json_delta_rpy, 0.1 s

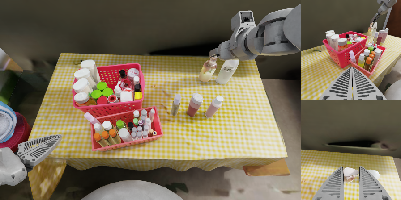R 748 -412 184, 58 -2 -81, -4 -100 0, 47. L 460 183 162, 62 -58 -53, -68 -73 0, 0. Base. Camera 273 -111 716, 48 -3 -88, -8 -100 -1

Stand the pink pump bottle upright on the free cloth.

{"right": {"position": {"x": -0.8, "y": 0.0, "z": -10.6}, "rotation": {"roll": 0.0, "pitch": 0.1, "yaw": 0.0}, "grip": 0.36}}
